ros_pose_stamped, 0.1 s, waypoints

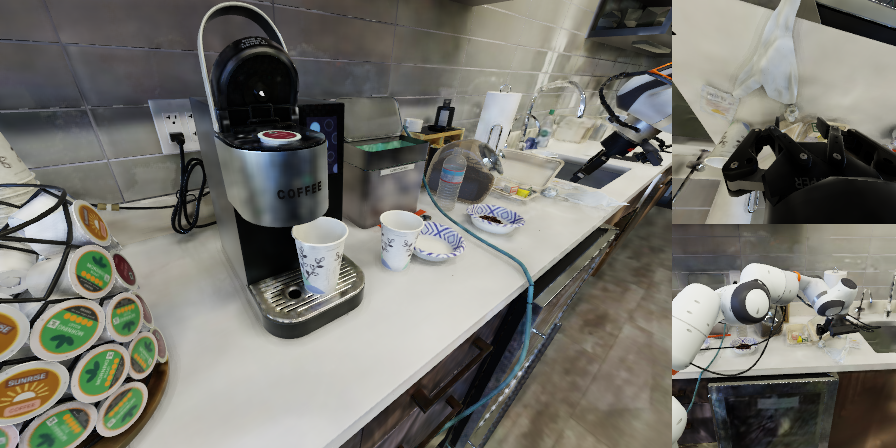R 611 -555 85, 41 8 -91, -20 98 -1, 68. Camera 333 618 379, 72 -49 -50, -55 -84 3
pose: {position: {x: 0.6112, y: -0.5547, z: 0.0852}, orientation: {x: -0.101, y: 0.971, z: 0.018, w: 0.215}}
gripper: {position: 0.0679}

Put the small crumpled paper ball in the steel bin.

pose: {position: {x: 0.6272, y: -0.5605, z: 0.0800}, orientation: {x: -0.102, y: 0.969, z: 0.022, w: 0.224}}
